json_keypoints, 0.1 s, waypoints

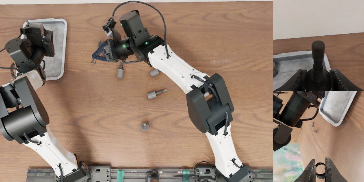R 401 196 171, -6 91 -41, 35 -37 -86, 14. L 526 410 121, 95 -11 -30, -12 -99 -3, 26. Camera 28 39 888, 32 2 -95, 0 -100 -2
{"right": {"points": [408.0, 87.2, 220.0, 395.1, 202.6, 185.3, 406.7, 190.3, 156.3]}, "left": {"points": [412.7, 423.4, 157.6, 523.4, 387.6, 120.6, 529.1, 432.9, 121.9]}}

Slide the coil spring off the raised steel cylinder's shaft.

{"right": {"points": [427.0, 112.5, 202.7, 418.8, 226.2, 164.1, 423.6, 218.7, 146.1]}, "left": {"points": [462.8, 453.9, 137.5, 576.9, 453.1, 98.9, 575.4, 473.1, 99.2]}}
